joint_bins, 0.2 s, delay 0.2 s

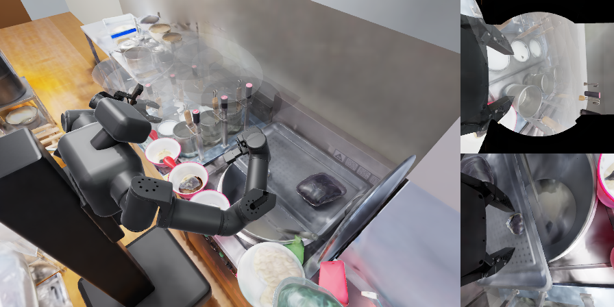R joints -64 -36 60 -86 39 -32 87, 543 -143 118, 28 -4 -96, 28 96 4, 96. L joints 22 23 44 -134 2 54 -64, 373 429 144, 75 -32 -57, -40 -92 -1, 108. Camera -37 -647 1078, 42 51 -76, 77 -64 0

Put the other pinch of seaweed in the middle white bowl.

128 128 127 128 128 128 129 228 128 128 128 128 128 128 128 255
